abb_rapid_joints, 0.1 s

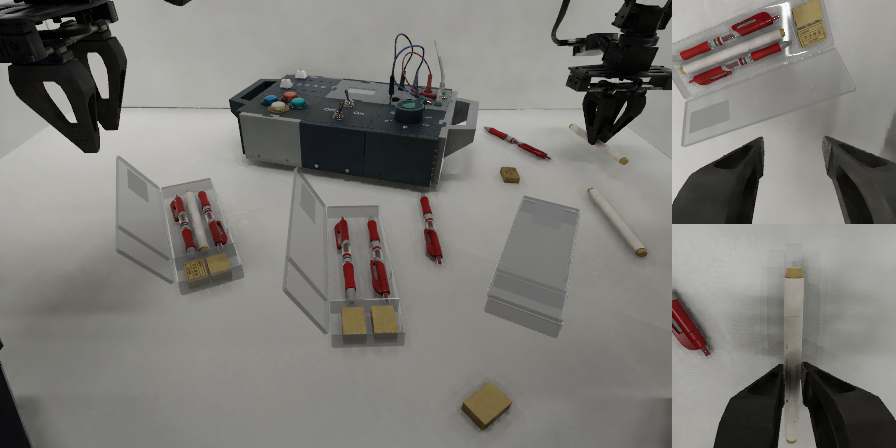R joints -14 44 -17 -1 63 -17, 501 -417 41, -2 0 -100, 7 -100 -1, 11. L joints -14 -13 42 1 59 72, 247 231 173, 1 0 -100, -100 -4 -1, 40. Camera -104 13 312, 81 0 -59, -1 -100 0
T_ROB_R: MoveAbsJ [-14.2,43.9,-16.9,-1.2,63.0,-16.8], vmax, fine, tool0;
T_ROB_R: g_MoveTo 11.3;
T_ROB_L: MoveAbsJ [-14.5,-12.7,42.1,0.9,59.2,72.2], vmax, fine, tool0;
T_ROB_L: g_MoveTo 39.6;

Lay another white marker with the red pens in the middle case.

T_ROB_R: MoveAbsJ [-10.8,33.7,-9.8,-1.2,64.7,-13.6], vmax, fine, tool0;
T_ROB_R: g_MoveTo 0.0;
T_ROB_L: g_MoveTo 39.4;
